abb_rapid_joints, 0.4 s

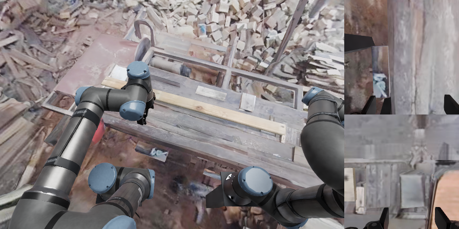R joints -130 -89 -119 -62 90 -22, 249 -690 134, -1 0 -100, -32 -95 0, 63. L joints -94 -64 -127 -80 89 -76, 287 147 205, 0 -2 -100, 95 -32 1, 88. Camera -153 40 991, 50 -1 -87, 1 -100 2
T_ROB_R: MoveAbsJ [-130.3,-88.9,-119.0,-62.3,89.9,-21.9], vmax, fine, tool0;
T_ROB_R: g_MoveTo 63.1;
T_ROB_L: MoveAbsJ [-94.5,-64.0,-126.6,-79.6,89.2,-75.8], vmax, fine, tool0;
T_ROB_L: g_MoveTo 87.6;

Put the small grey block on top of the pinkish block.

T_ROB_R: MoveAbsJ [-131.1,-89.0,-118.8,-62.1,89.8,-22.6], vmax, fine, tool0;
T_ROB_R: g_MoveTo 63.2;
